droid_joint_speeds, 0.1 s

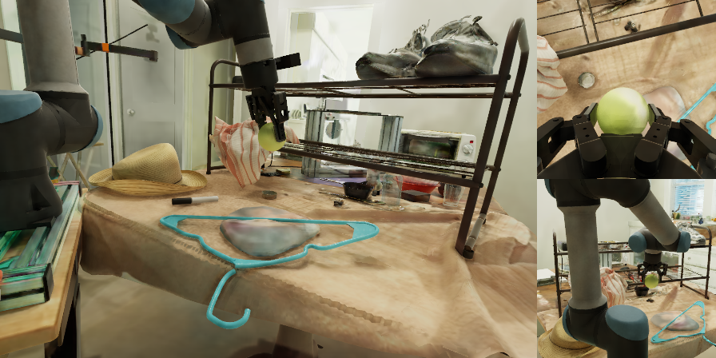R joints -212 -94 124 -136 -80 -33, 493 -100 188, 32 1 -95, 4 -100 1, 62. Camera 183 -666 232, 47 85 -23, 88 -46 8

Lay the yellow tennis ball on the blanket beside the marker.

[-0.02, 0.00, 0.55, -0.35, -0.10, -0.11, 0.74]
